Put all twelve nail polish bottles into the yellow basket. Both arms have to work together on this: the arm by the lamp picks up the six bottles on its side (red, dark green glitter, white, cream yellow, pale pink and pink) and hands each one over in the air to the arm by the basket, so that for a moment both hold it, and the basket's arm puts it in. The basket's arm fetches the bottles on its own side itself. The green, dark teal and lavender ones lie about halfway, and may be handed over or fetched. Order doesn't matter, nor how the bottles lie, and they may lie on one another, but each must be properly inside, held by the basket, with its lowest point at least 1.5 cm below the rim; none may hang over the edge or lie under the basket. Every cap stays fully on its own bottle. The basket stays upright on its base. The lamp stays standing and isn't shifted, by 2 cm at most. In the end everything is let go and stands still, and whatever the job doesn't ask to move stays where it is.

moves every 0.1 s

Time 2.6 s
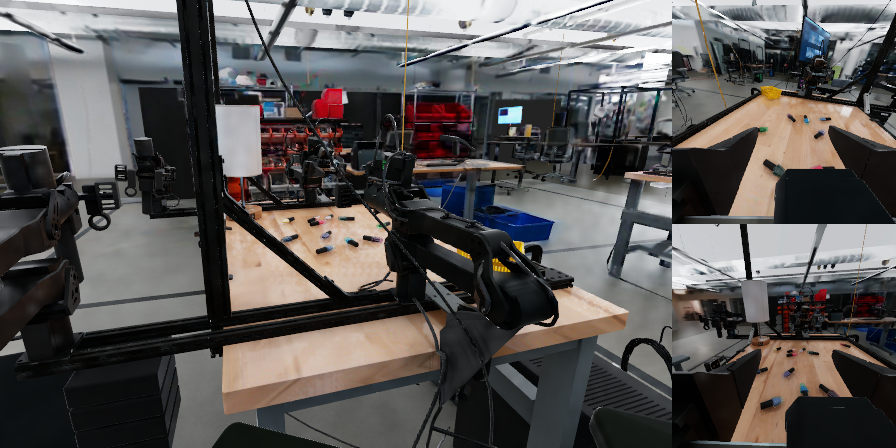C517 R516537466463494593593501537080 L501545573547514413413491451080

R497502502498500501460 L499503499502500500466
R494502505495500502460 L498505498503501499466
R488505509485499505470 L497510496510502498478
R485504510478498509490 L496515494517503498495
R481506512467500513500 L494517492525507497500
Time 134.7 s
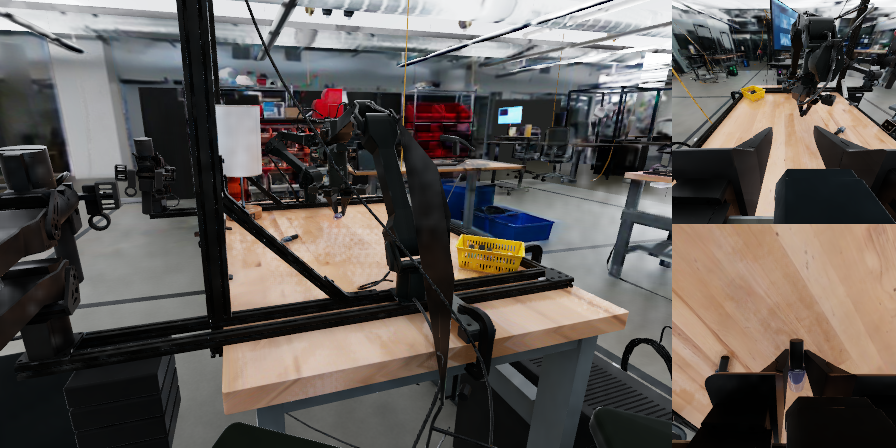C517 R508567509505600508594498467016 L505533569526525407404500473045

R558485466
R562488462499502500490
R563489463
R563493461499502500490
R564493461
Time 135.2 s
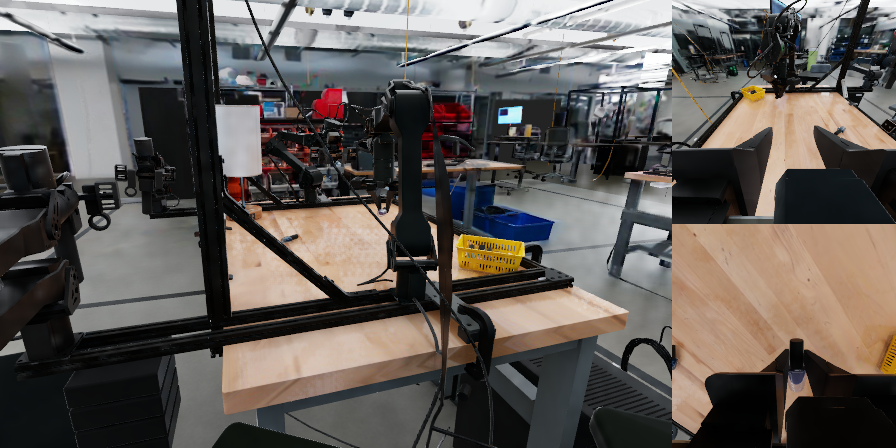C517 R543560490505600506593498463016 L505533569526525407404500473045

R563495462500502501490
R564496462
R564498461500502500490
R565500461
R564500463501502500490
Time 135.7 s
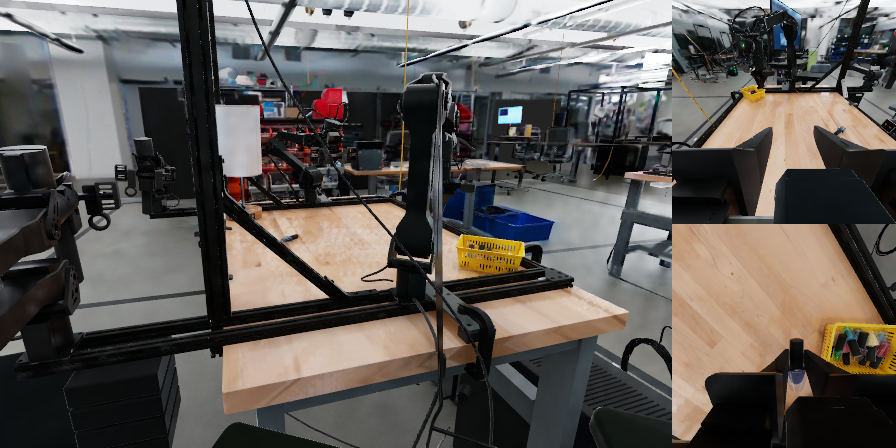C517 R572559474503600507592500460016 L505533569526525407404500473045

R564501463
R562507462500502500490
R562509463501503499490
R553514469
R545517474500501499490
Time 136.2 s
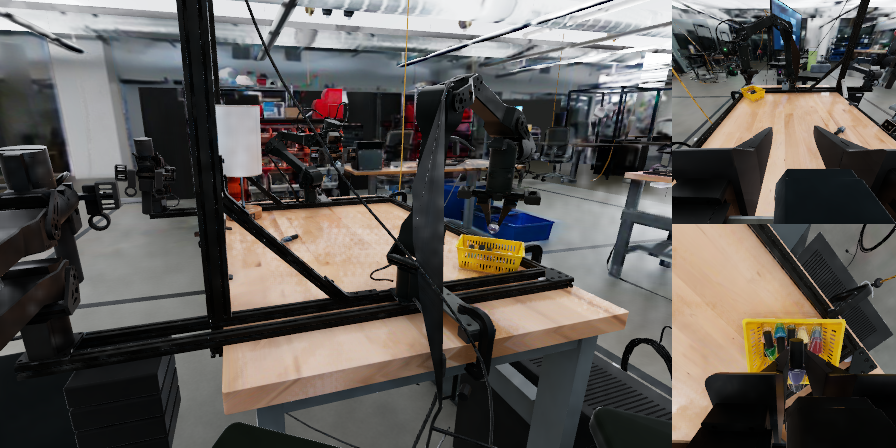C517 R602563458503600509590501457016 L505533569526525407404500473045

R527522484
R516524492
R504522498
R501516499
R500509500
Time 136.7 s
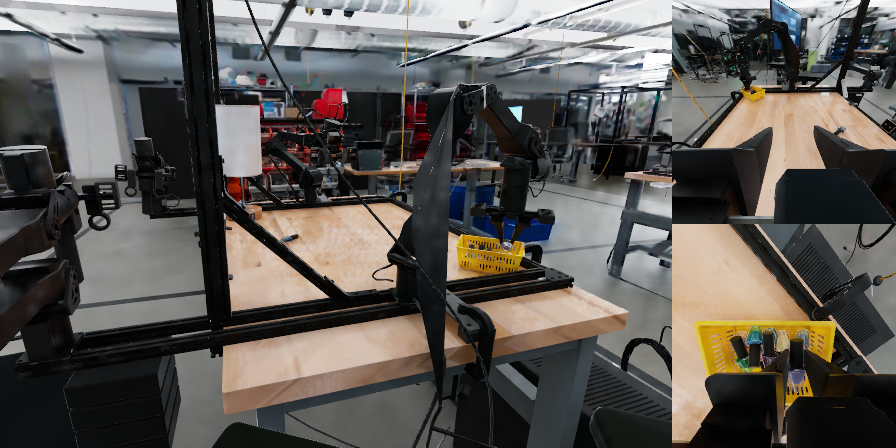C517 R608572455503600509590501457016 L505533569526525407404500473045

R500503500
hold
hold
R500500500501501500514
R499500500500500500509
R500500499500500500507
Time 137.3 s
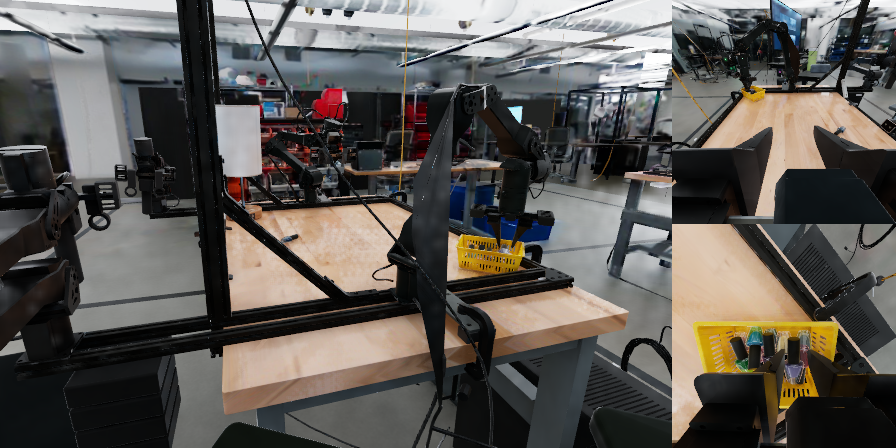C517 R607573455503600509590501457025 L505533569526525407404500473045

hold
R500495500
R500489500
R492483503500501500500
R486480505
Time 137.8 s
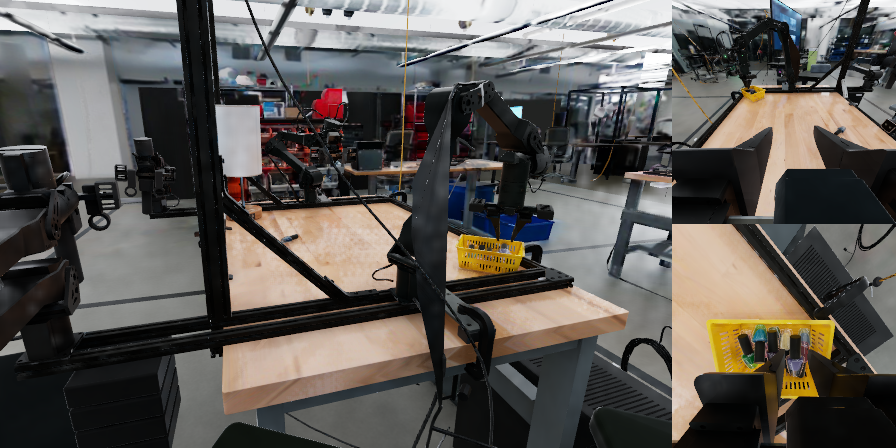C517 R606568456503600509590501457025 L505533569526525407404500473045

R468482513500502501500
R455484518500503501500
R442489523500504501500
R438491524500504501500
R434494525500503501500
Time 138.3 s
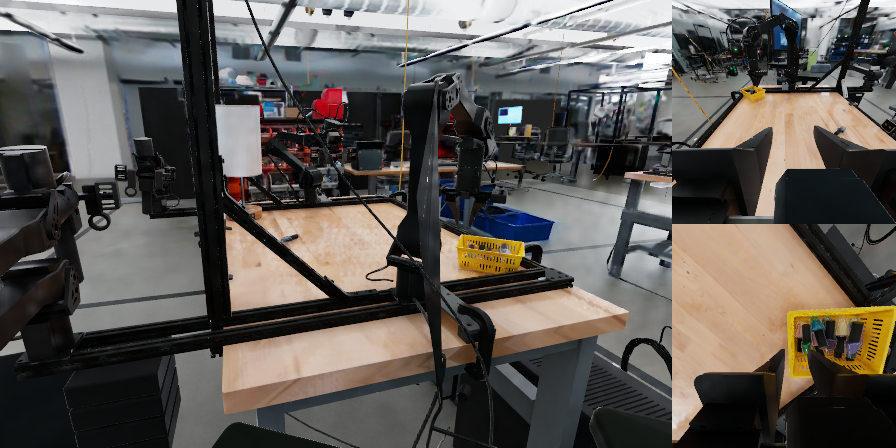C517 R580561465503600509588502452025 L505533569526525407404500473045

R435495525500503501500
R435497525500503500500
R434498525500504501500
R434499526500504501500
R435500526500504501500
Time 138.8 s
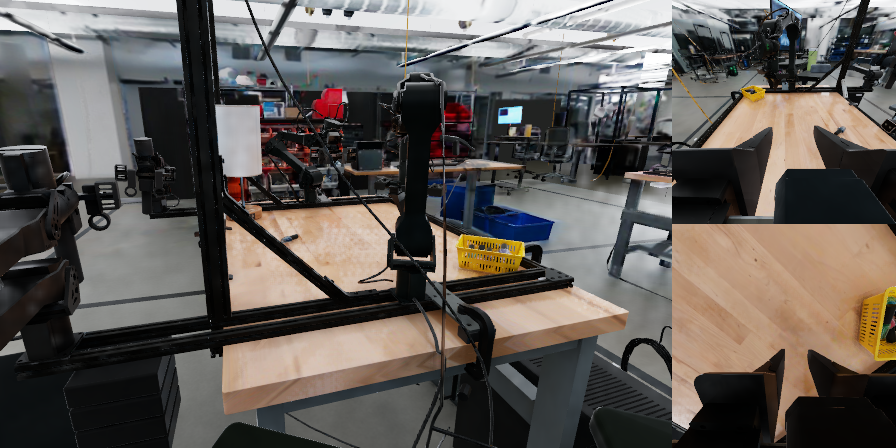C517 R547560477503600508585501448025 L505533569526525407404500473045

R436501527501504500500
R435501527501503500500
R436502527501503500500
R435504527501504501500
R435505526501503501500
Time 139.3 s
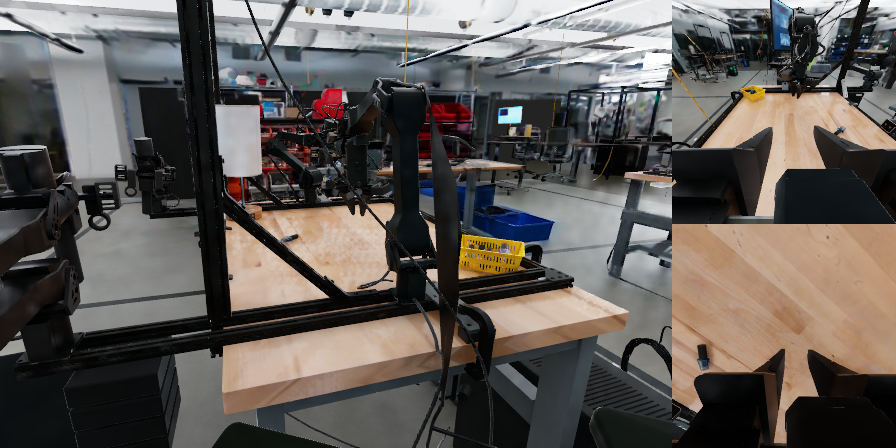C517 R514561489504599510582502443025 L505533569526525407404500473045

R435505527501503501500
R435506527501503500500
R436507528501504501500
R438510527502504501500
R442512526502504501500
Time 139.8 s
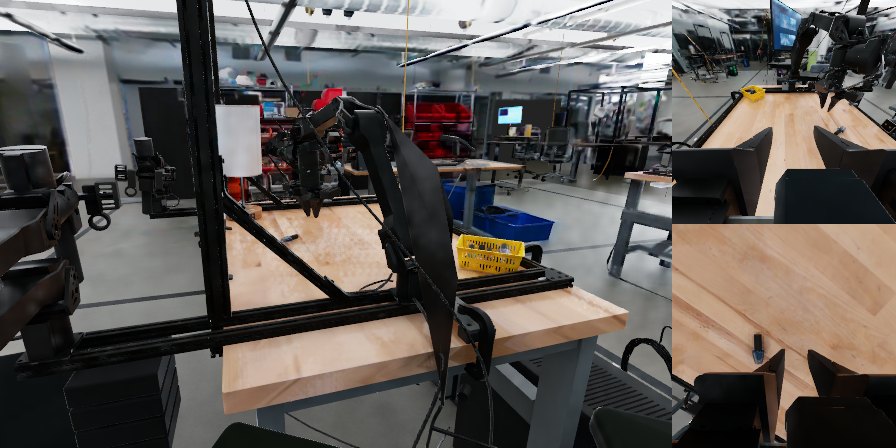C517 R482566501504599511579504439025 L505533569526525407404500473045

R453513521501503501500
R463514518501503501500
R480513511
R489511506
R496506503
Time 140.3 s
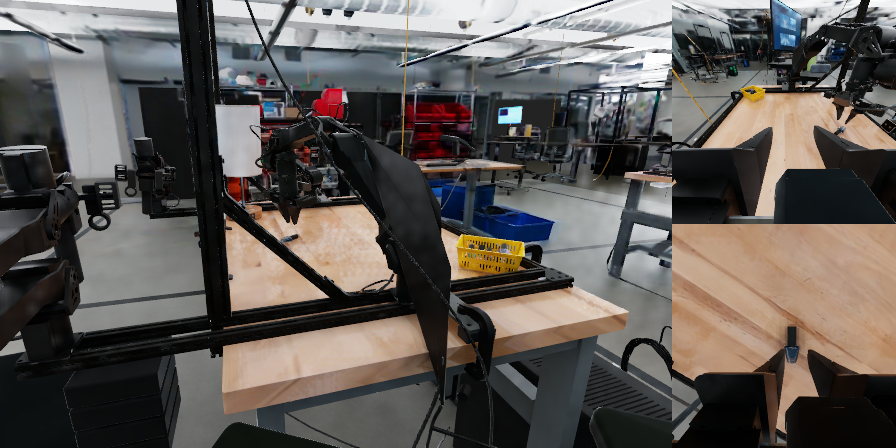C517 R468573507504599512577505436025 L505533569526525407404500473045

R500503502
hold
hold
hold
hold
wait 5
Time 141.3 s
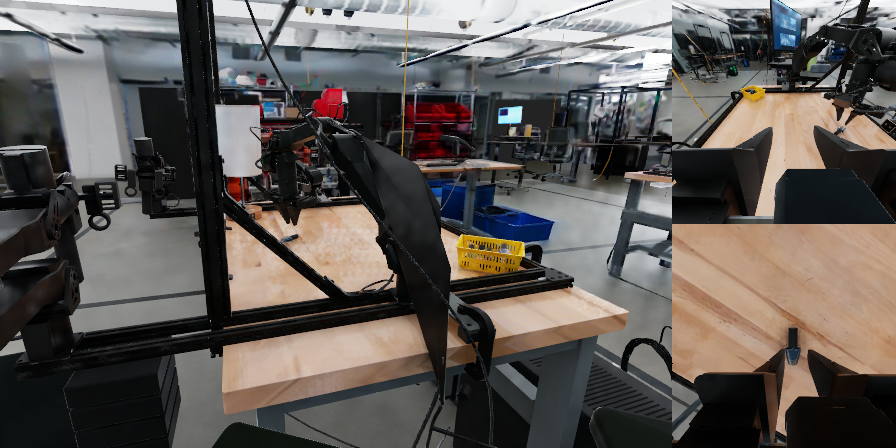C517 R468573507504599512577505436025 L505533569526525407404500473045

R500508503500499501513
R500517504500497501513
R499522505500497501509
R500525505
R500520503
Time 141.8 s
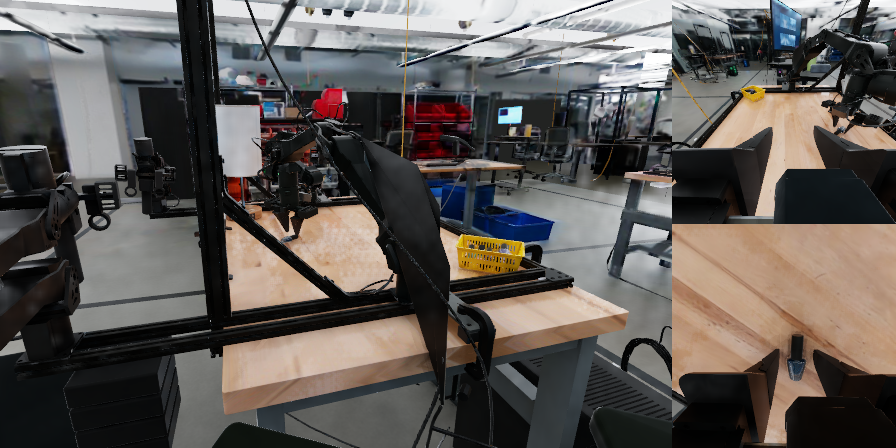C517 R468582509503599512579506439037 L505533569526525407404500473045

R501513501
R500506500
R500502500
hold
hold
hold
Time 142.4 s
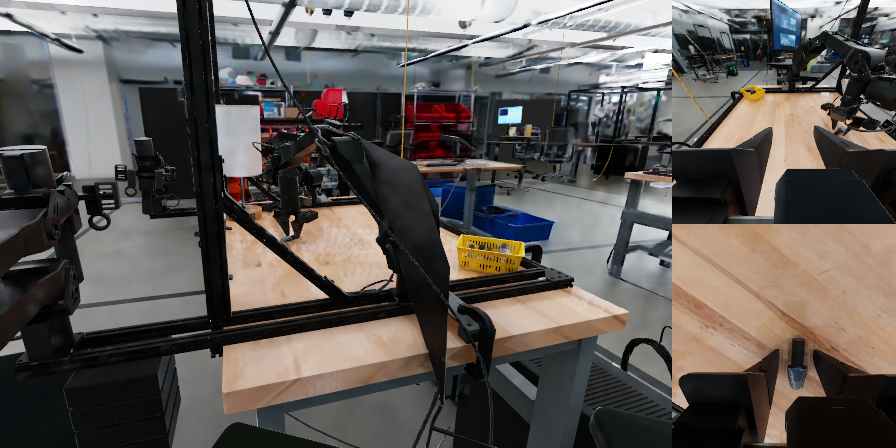C517 R468584509503599512579506439037 L505533569526525407404500473045

R501499501500501500462
R500500500500500500462
R499500499500500500475
R500501500500500500485
R501494500500500500485
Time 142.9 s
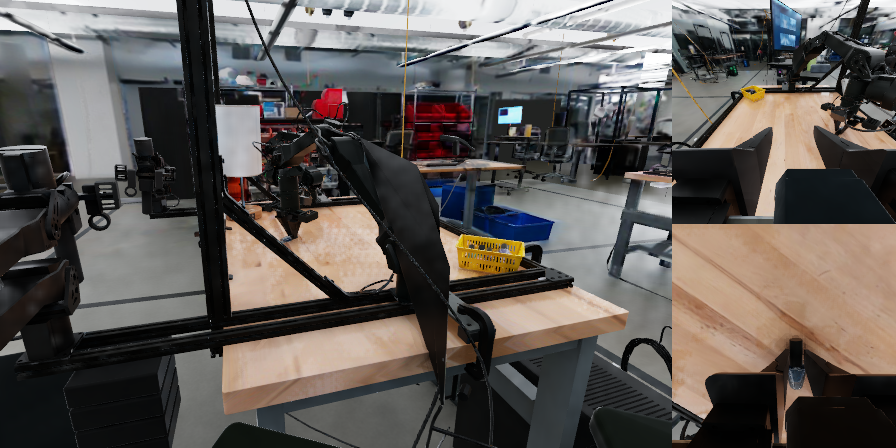C517 R468584509502599512579506438015 L505533569526525407404500473045

R501487498499500500485
R504474496
R505465495
R505471495
R507482496
